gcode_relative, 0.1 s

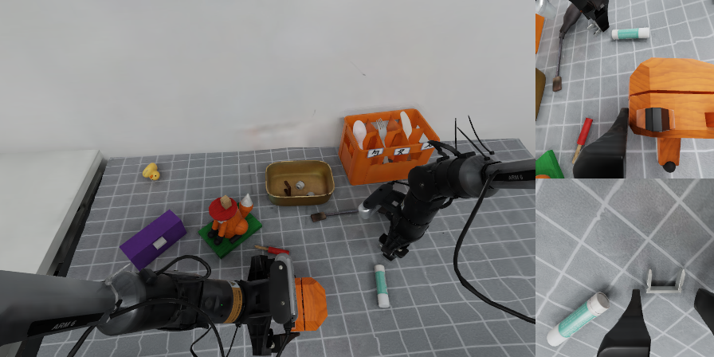R 328 -217 20, 0 0 -100, 66 -75 0, 56. L 187 22 86, 19 -64 -74, -97 -1 -24, 82. Camera 11 42 616, 66 2 -75, -1 -100 -3

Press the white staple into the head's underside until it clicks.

T1 G91 G1 X0.0 Y0.0 Z0.0 A0.0 B0.0 C0.0 S54.3
T2 G91 G1 X0.0 Y0.0 Z0.0 A0.0 B0.0 C0.0 S41.1
